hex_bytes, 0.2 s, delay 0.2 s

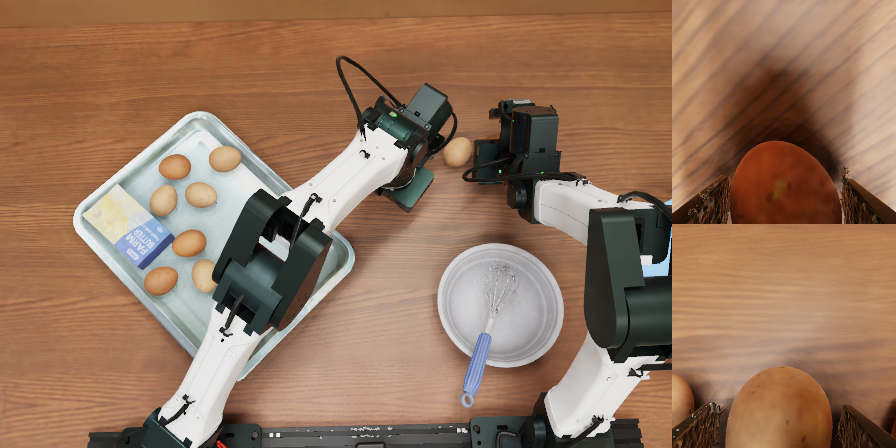R 261 875 443, -3 76 65, 100 0 4, 53. L 90 879 375, 10 99 13, 80 0 -60, 53. Camera 898, -1 94 34, 100 1 0

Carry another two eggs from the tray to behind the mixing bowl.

87780E7C67F084B80C73085C8007B37FF85F80072C
